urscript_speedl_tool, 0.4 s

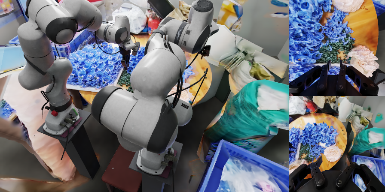R 252 512 811, 16 87 47, 93 2 -36, 88. L -126 751 1048, 1 100 -1, -20 -1 -98, 36. Camera 920, 0 71 71, 100 0 0

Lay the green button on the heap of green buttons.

speedl(in_tool([0.000, 0.000, 0.000, 0.00, 0.00, 0.00]), a=5) # right
rq_move(0) # right
speedl(in_tool([0.001, 0.000, 0.000, -0.01, 0.00, 0.00]), a=5) # left
rq_move(151) # left
